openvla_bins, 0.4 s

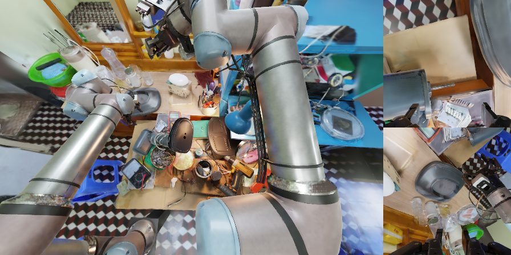R -145 -287 431, -66 2 75, -62 55 -56, 30. L -325 -58 687, 32 45 83, 25 -89 38, 87. Camera 790, -2 -41 -91

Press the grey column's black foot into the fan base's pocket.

128 128 128 128 128 128 87 140 142 124 121 141 136 254
